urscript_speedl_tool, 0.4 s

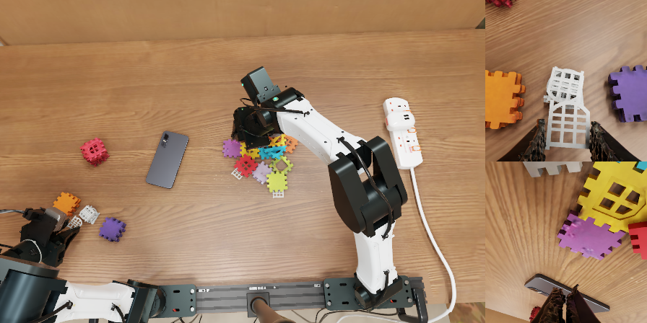R -24 833 361, -51 86 4, 27 21 -94, 0. L -427 845 125, 35 74 58, 87 -1 -50, 27. Camera 908, -1 94 33, 100 1 0

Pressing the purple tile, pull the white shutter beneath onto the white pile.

speedl(in_tool([0.000, 0.000, 0.000, 0.00, 0.00, 0.00]), a=5) # right
rq_move(255) # right
speedl(in_tool([0.001, 0.000, 0.001, 0.01, 0.01, 0.00]), a=5) # left
rq_move(187) # left
